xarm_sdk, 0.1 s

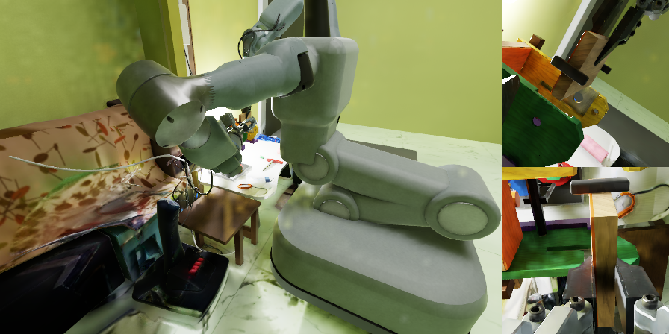R 288 -60 288, 2 27 -96, -100 5 -1, 12. L 263 8 288, 36 -93 7, -82 -28 49, 101. Camera -223 800 567, 44 -77 -46, -87 -49 -1
right.set_servo_cartesian([288.5, -59.8, 288.3, -179.4, 16.0, -92.7])
right.set_gripper_position(100)
left.set_servo_cartesian([263.3, 7.8, 287.6, 81.8, -60.0, 28.1])
left.set_gripper_position(846)

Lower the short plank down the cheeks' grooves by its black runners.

right.set_servo_cartesian([286.1, -59.2, 282.4, -179.6, 16.0, -92.7])
right.set_gripper_position(0)
left.set_servo_cartesian([263.3, 7.8, 287.6, 81.8, -60.0, 28.0])
left.set_gripper_position(850)
